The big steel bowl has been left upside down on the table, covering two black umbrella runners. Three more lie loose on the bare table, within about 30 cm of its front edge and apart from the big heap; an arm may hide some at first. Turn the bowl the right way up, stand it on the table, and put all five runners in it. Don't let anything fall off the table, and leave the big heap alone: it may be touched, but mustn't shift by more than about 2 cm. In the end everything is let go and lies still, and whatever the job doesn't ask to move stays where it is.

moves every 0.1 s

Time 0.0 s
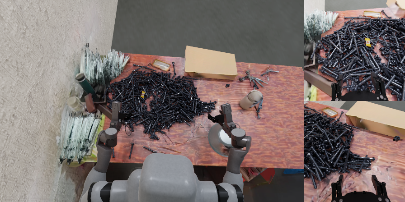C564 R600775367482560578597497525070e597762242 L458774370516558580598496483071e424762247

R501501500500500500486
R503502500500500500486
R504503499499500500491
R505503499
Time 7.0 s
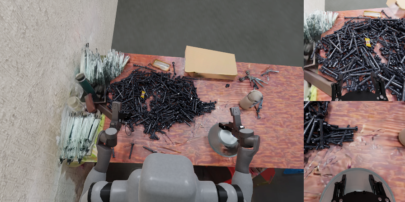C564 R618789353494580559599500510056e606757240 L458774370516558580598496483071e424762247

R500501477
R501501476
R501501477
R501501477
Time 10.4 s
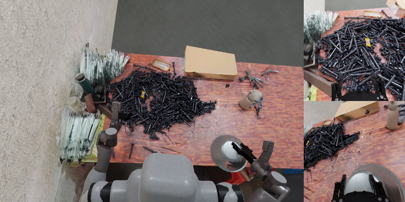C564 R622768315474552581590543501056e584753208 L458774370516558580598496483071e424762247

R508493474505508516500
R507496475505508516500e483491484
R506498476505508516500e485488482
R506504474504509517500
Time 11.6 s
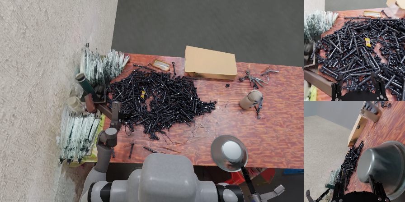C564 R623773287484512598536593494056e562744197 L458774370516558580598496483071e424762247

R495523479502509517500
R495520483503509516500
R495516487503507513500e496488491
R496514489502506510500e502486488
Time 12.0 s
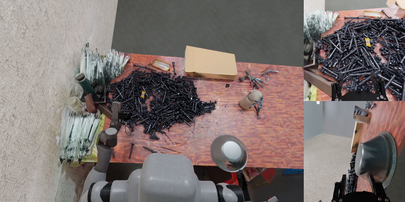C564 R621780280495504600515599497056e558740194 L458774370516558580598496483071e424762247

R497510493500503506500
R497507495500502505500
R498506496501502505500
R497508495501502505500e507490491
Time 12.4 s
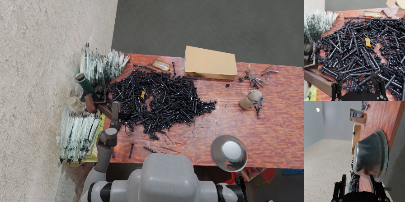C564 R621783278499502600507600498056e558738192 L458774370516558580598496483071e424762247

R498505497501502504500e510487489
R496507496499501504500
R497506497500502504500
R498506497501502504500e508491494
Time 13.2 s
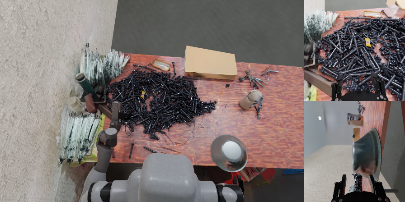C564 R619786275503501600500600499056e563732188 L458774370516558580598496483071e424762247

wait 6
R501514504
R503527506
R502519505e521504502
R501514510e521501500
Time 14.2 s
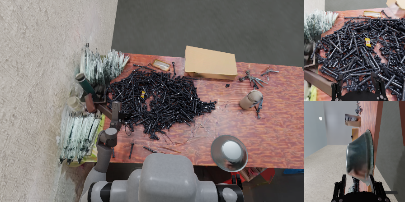C564 R621793278504500600500600500056e567735189 L458774370516558580598496483071e424762247

R499518512
R500516512
R500508513
R500503513e513499500
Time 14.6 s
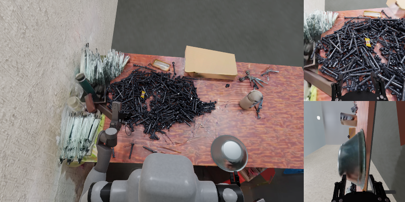C564 R621798282504501600500600499056e571738191 L458774370516558580598496483071e424762247

R500500512e516495498
R497500508
R498500506
R499499507
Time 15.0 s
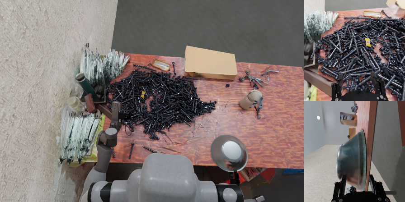C564 R621798286503501600500600499056e575737191 L458774370516558580598496483071e424762247

R500499508e510497500
R500499508e512496499
R498501505
R499500502
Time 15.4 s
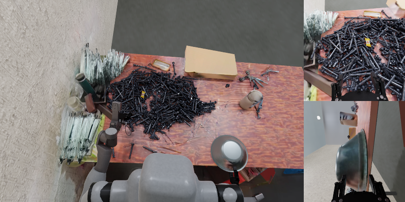C564 R621798288503501600500600499056e578737190 L458774370516558580598496483071e424762247

hold
hold
hold
R500499500500500500460
R500499500500500500460
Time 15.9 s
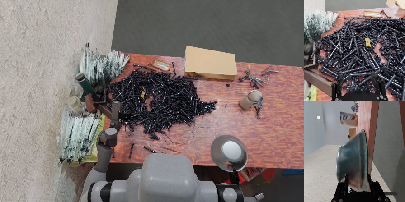C564 R621798288503500600500600500038e578736190 L458774370516558580598496483071e424762247

R500500500500500500460
R500502499499500500468
R500502499499500500468
R500502499499500500468
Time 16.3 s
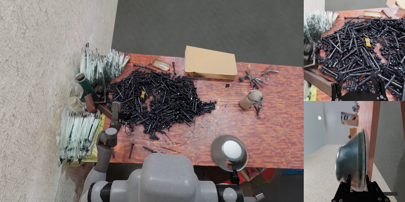C564 R621797289503500600500600500033e578736190 L458774370516558580598496483071e424762247

R500480503
R500457507
R499447511501499500470
R499451514500499500476e502472486
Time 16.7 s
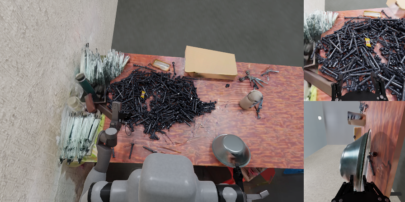C564 R621782293503501600498600499018e575729186 L458774370516558580598496483071e424762247

R499453520500500499480e507475489
R498455525500499499484
R498459529500499499486
R498461531501499499488
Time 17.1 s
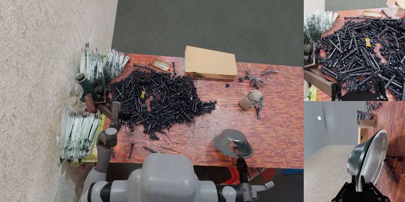C564 R621765303503502600498600498011e578723183 L458774370516558580598496483071e424762247

R495462527505497495489
R492463522509496491490e513503504
R490465515512495488492e512504504
R485466511514493487492
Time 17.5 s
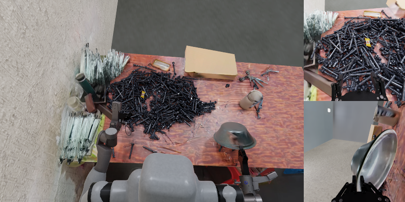C564 R618752311496490599513599510009e581724184 L458774370516558580598496483071e424762247

R493480506509496493492
R500492502503499498492
R501497500
R500497500
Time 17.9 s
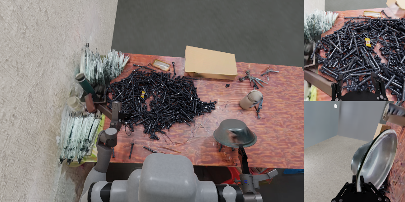C564 R617749312494486599516598514009e583725185 L458774370516558580598496483071e424762247

R500497500
R500496500
R500496500
R500496500
R501496500
R501496500
R500497500
R500497500
R500497500
R495499500504497493492
R489501500506495485492
R488505501506495483492
R488505501507494484492
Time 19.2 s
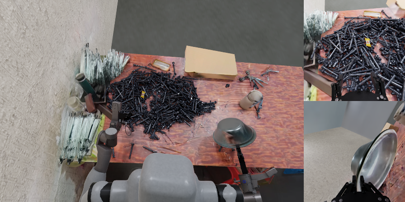C564 R613750312483482597536591523009e585728186 L458774370516558580598496483071e424762247

R489505502507494484492
R489506502507494483492
R488505501507494483492
R488505501507494484492
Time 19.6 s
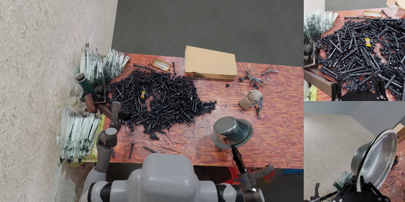C564 R607752312469479593555576535009e589731189 L458774370516558580598496483071e424762247

R488505501507493484492
R488506502507493484492
R489506502507494483492
R489505501508494483492
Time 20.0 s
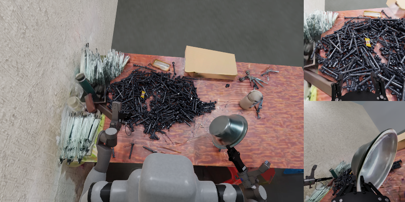C564 R602755312455481587568556547009e593734193 L458774370516558580598496483071e424762247

R489505501508493484492
R489506502508493484492
R489506501508493484492e519497509
R489506501508493484492e522494508
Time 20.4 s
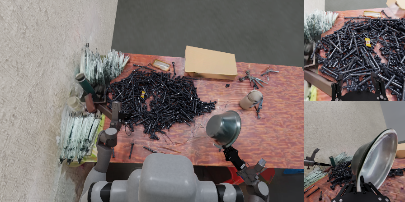C564 R598757313442484580574532560009e599735196 L458774370516558580598496483071e424762247

R488509500507493484492
R489508500507493485492
R489506501508493484492e521493510
R490506502509493484492e525489510
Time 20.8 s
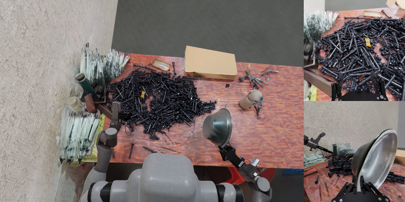C564 R593760313431491572572506569009e606734200 L458774370516558580598496483071e424762247

R489509500507491484492
R490509500507492485492
R491506501509492485492
R491506502509492485492e523486512
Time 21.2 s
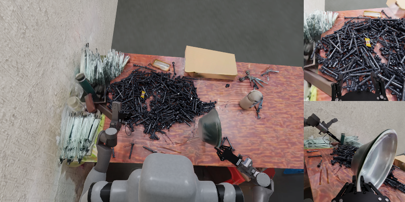C564 R589764313422501563562482577009e612733203 L458774370516558580598496483071e424762247

R492506502509492485492e527481513
R489510498508491485492
R490508500509491486492
R490505502509491486492e514492511
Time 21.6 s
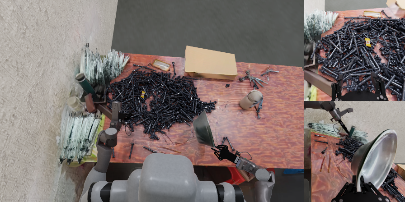C564 R585767313416512553545461580009e619729207 L458774370516558580598496483071e424762247

R491505502510491486492e515491511
R490507500509490486492
R491506501509491486492
R491503503511491486492
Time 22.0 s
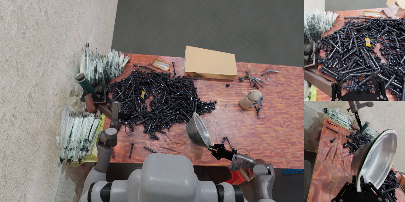C564 R581771313413526543522443579009e622728211 L458774370516558580598496483071e424762247

R492503504511491487492
R492503504511491488492e504503508
R491504503510490487492e504502508
R491505501510490487492
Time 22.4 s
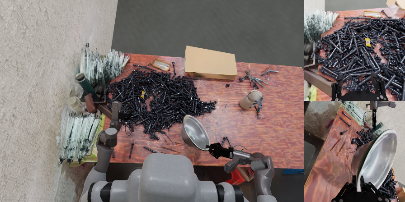C564 R578774313415539535497431572009e623730214 L458774370516558580598496483071e424762247

R491505502511490488492
R491505503510490488492
R491504503510489488492e503503509
R491504502511489488492e503502508
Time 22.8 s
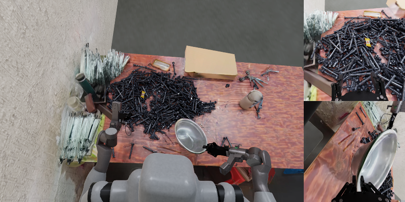C564 R576778314419552528472425560009e623734217 L458774370516558580598496483071e424762247

R491506501510489488492
R491505501510489489492
R491505502510489489492
R491506502510489489492
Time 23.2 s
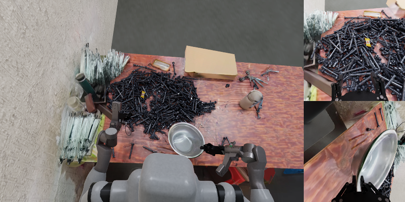C564 R573781314427564522449426543009e622736220 L458774370516558580598496483071e424762247

R492506502510489490492e501504508
R492505502508490492492e503500507
R494504500506492493492
R495503501505494495492
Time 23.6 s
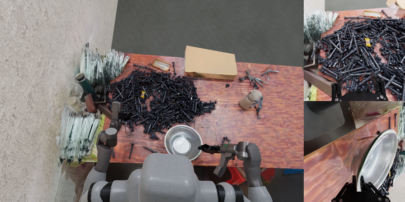C564 R571784314433571520434430528009e623737222 L458774370516558580598496483071e424762247

R495503501505494496492
R496504499504494495492
R495505498504494494492
R496503499503496497492
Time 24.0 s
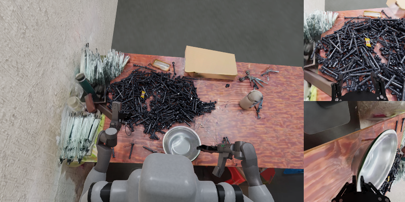C564 R570786315437575520427434519009e625736224 L458774370516558580598496483071e424762247

R498502499e507492503
R500502499e506493502
R500502499
R500502499
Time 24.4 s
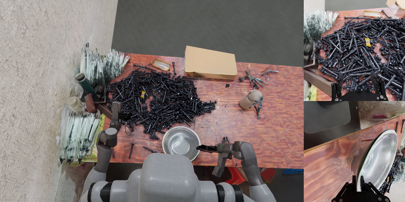C564 R569786315437575520427434518009e627733224 L458774370516558580598496483071e424762247

R500502499
R500502499
R500502499
R500502499
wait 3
R505497498500500499530
R508492497500500499530
R518475496500500500523e517468497
R526463494500499500506e522454494
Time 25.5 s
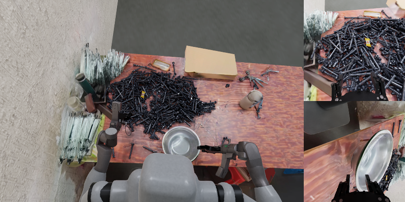C564 R574779313436575519428433518037e630727223 L458774370516558580598496483071e424762247

R532474502500502493500
R531488509500505488500
R529494513500505487500
R529495514500505487500e511475510
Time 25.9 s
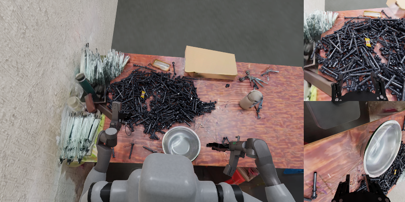C564 R587774316450584522419446524038e635715224 L458774370516558580598496483071e424762247

R529496515500505487500e510477511
R529499513499505487500
R530499514500505487500
R529498515500505487500
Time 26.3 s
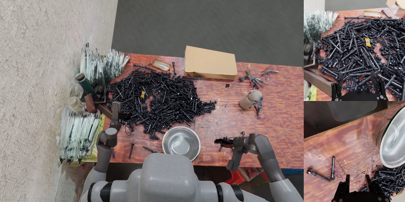C564 R600775320470592523412463532038e638708228 L458774370516558580598496483071e424762247

R527503515500506488500
R526509515500506488500
R521518511500505488500
R515524508500505488500
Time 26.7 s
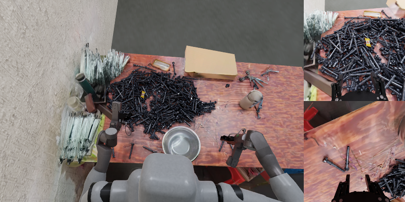C564 R611780325490596525411480540038e640705233 L458774370516558580598496483071e424762247

R506516502499503493500
R501514500499501494500
R502517503500503493500
R501518501499502493500
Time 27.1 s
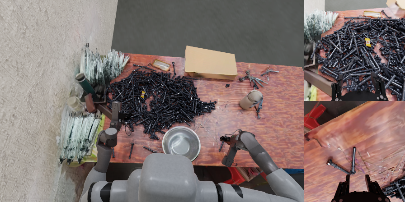C564 R613788326502597524411490545038e642703238 L458774370516558580598496483071e424762247

R500510501500501496500
R500508501500501497500
R500508502
R500508501500500498500
